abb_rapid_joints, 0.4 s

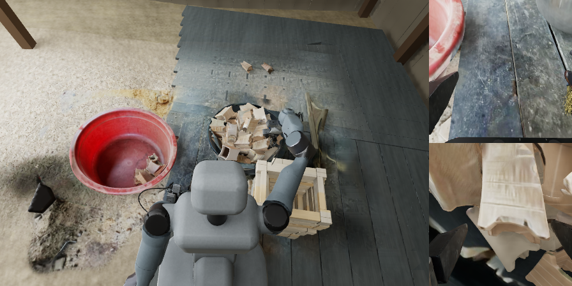R joints -153 -62 65 36 55 11 -63, 606 -354 251, -3 18 -98, 100 3 -3, 85. L joints 114 -74 -30 -124 -9 14 1, 312 209 237, 82 -14 -55, -18 -98 -2, 101. Camera -194 23 1618, 50 -1 -86, 1 -100 2
T_ROB_R: MoveAbsJ [-153.1,-61.8,65.1,36.4,55.4,11.2,-63.1], vmax, fine, tool0;
T_ROB_R: g_MoveTo 84.7;
T_ROB_L: MoveAbsJ [113.9,-74.0,-30.3,-123.7,-9.0,14.5,0.6], vmax, fine, tool0;
T_ROB_L: g_MoveTo 101.4;

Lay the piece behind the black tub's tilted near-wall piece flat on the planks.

T_ROB_R: MoveAbsJ [-156.6,-63.3,65.8,32.8,56.1,12.5,-62.8], vmax, fine, tool0;
T_ROB_R: g_MoveTo 43.2;
